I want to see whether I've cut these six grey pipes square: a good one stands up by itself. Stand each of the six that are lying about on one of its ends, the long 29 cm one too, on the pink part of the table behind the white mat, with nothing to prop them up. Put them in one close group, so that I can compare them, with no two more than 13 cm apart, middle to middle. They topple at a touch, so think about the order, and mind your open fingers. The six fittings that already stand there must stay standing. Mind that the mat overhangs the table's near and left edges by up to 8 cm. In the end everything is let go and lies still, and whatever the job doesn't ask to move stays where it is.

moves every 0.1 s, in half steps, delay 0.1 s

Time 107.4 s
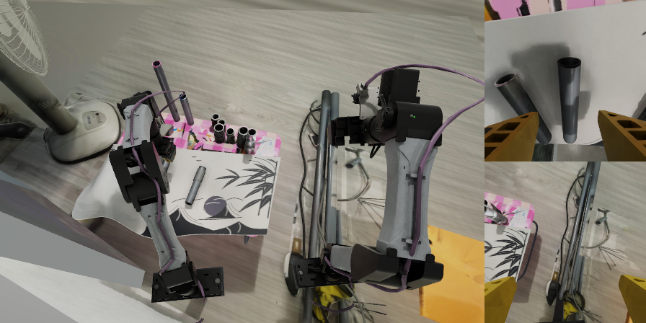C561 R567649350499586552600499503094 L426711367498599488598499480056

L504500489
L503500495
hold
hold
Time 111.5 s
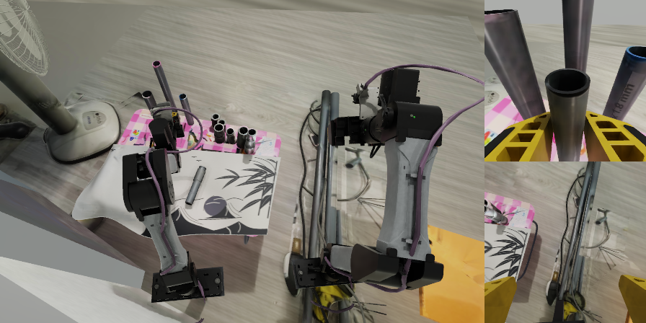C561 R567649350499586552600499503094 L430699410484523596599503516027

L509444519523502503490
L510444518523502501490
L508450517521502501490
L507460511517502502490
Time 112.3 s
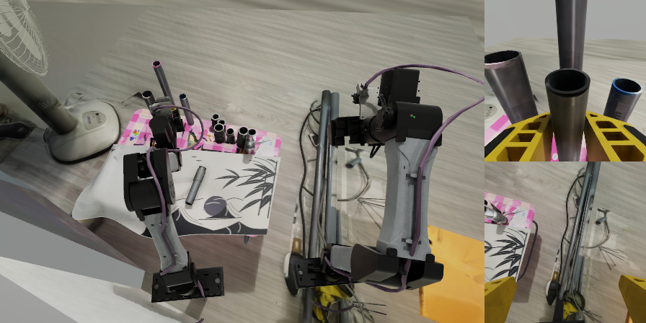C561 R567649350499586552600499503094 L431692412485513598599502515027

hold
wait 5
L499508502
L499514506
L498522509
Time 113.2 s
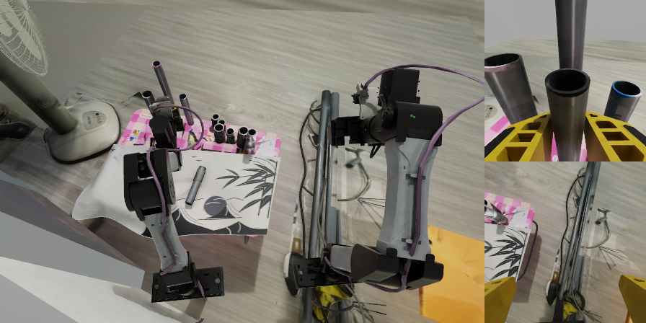C561 R567649350499586552600499503094 L431692413484513598599502515027

L498524509
L498522507
L498516507
L499510506
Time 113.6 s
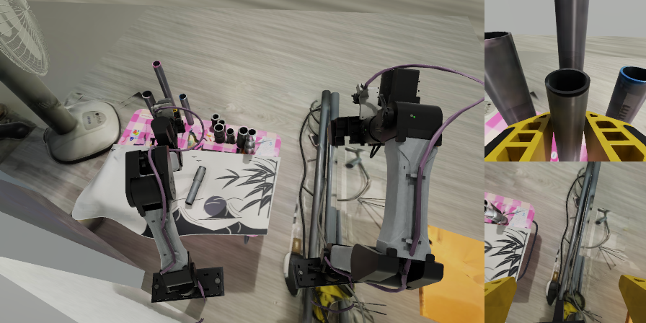C561 R567649350499586552600499503094 L431697414485515598599502515027

L499506504
L499502502
L500500502
L500498500502500501519
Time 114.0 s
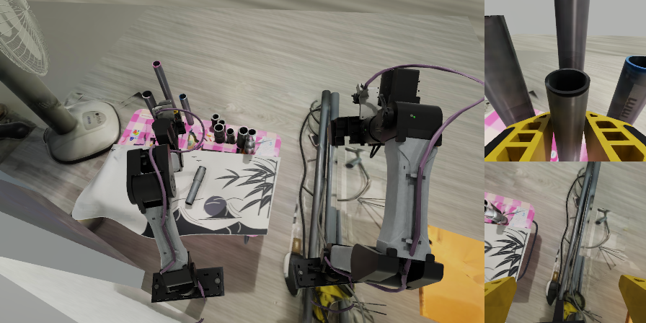C561 R567649350499586552600499503094 L431699415485515598599502515027

L500496500502500501519
L500496500502500500518
hold
hold
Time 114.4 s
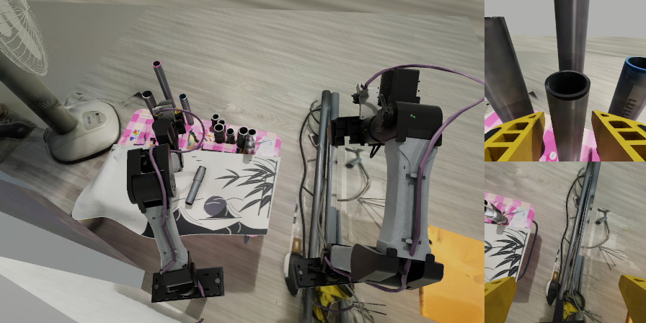C561 R567649350499586552600499503094 L431699415485514598599502515045

hold
hold
L503512485496502499500
L508524471489502498500
L508558432459504493512
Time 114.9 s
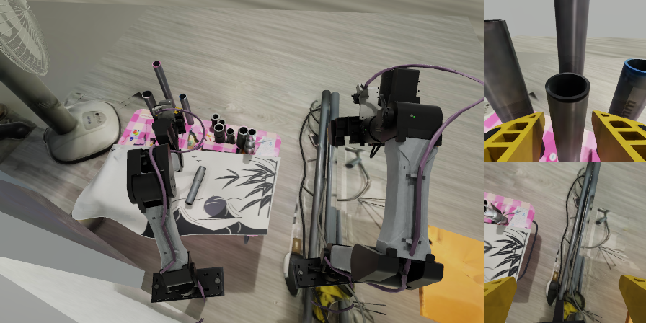C561 R567649350499586552600499503094 L431700414485515598599502515045

L510582397432506490512
L502554388419508488507
L495520394420510490500
L483512395415510489500
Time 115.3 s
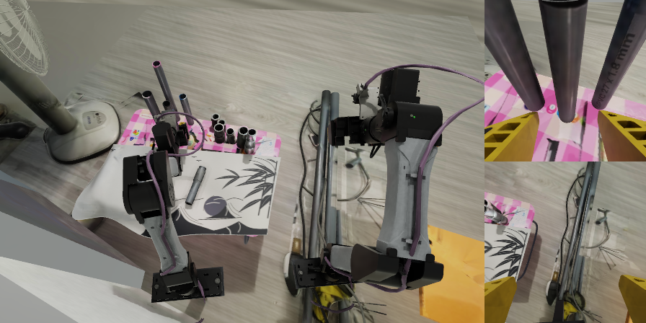C561 R567649350499586552600499503094 L432707401487544589599502513056

L480520392411512488500
L478526382407512487500
L477530368402514484500
L470526357397514483500
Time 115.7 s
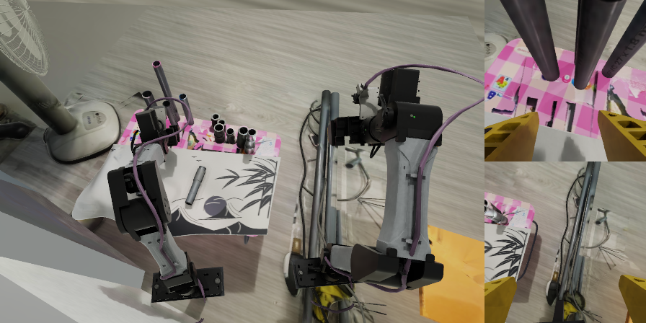C561 R567649350499586552600499503094 L426705391490573567599503511056

L467520352395514484500
L462532351393514482500
L460550343387512482500
L464554350393510482500
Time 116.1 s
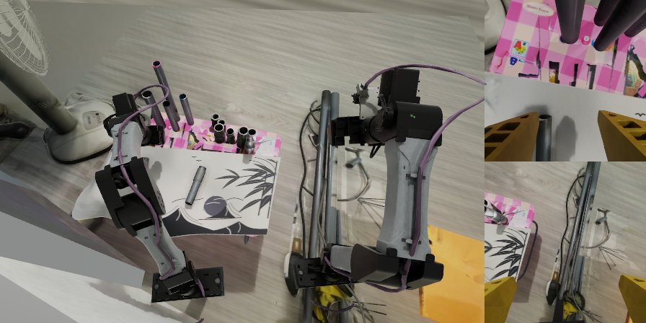C561 R567649350499586552600499503094 L416703381495594535600503506056

L465544362402508484500
L478534384421508486500
L489526402433506487500
L500520422450506489500
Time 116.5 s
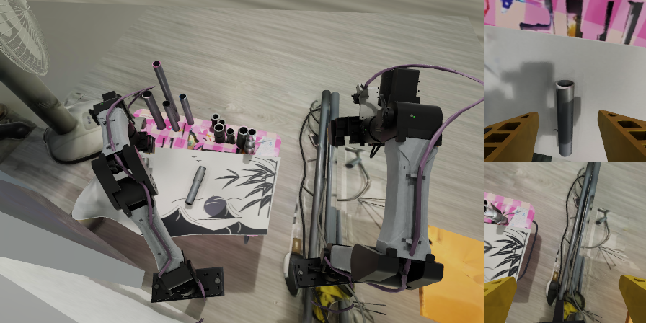C561 R567649350499586552600499503094 L408709371498600502600502503056

L504514437463504490500
L506506447473502490500
L506500455479502491500
L507500459482500492500
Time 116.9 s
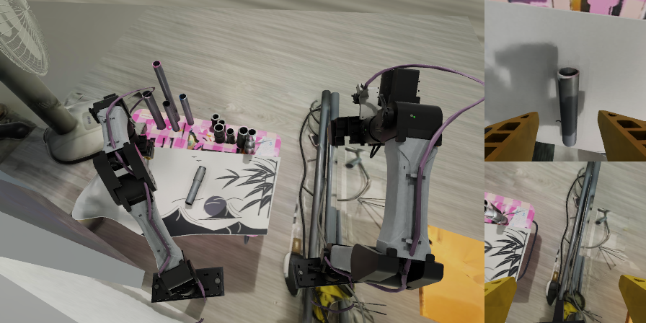C561 R567649350499586552600499503094 L408710368499600494600501502056

L505502460482500492500
L507502459482500492500
L507502459484500492500
L506502464484500494500
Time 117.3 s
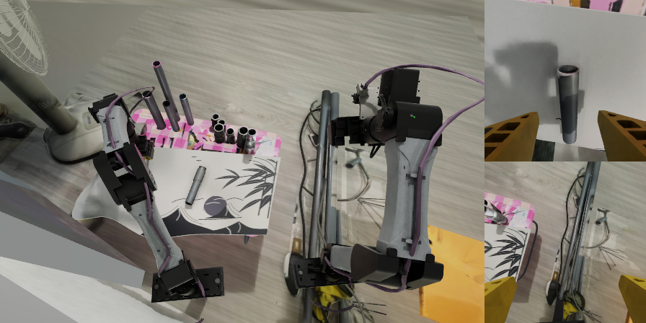C561 R567649350499586552600499503094 L408710367500600491600501501056

L506502472488500495500
L506502480491500496500
L505502488495500497500
L503502495
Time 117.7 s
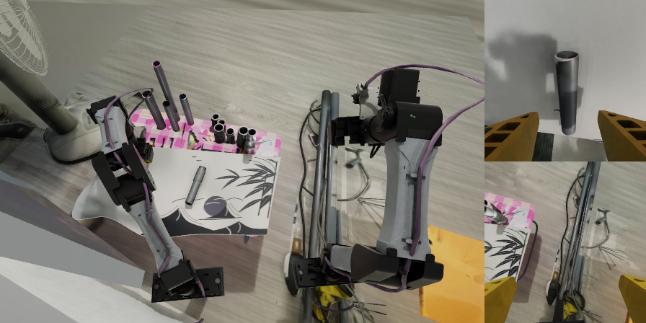C561 R567649350499586552600499503094 L408710363502599486600499501056

hold
hold
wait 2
L491522514507500502500
L482542527514500507500
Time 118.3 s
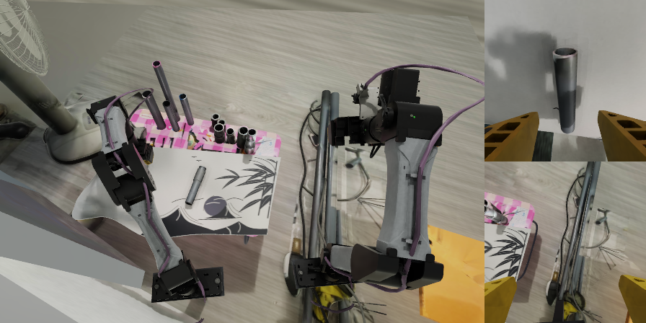C561 R567649350499586552600499503094 L408710363502599486600498501056

L486566520509500504500
L492578510505500503500
L497566505502500501492
L499550504502500501492
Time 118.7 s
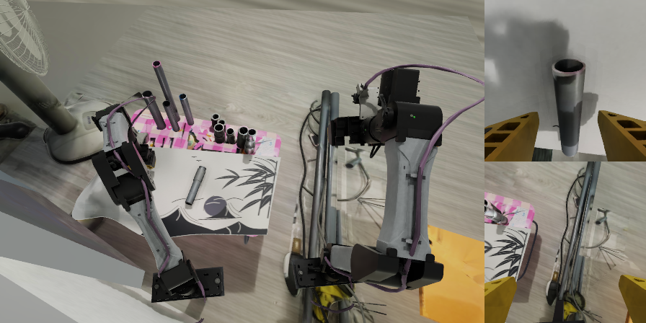C561 R567649350499586552600499503094 L408722362502599485600498502054

L496524509505500503484
L495506514507500502488
L495500512507500502460
L496500509504500501462
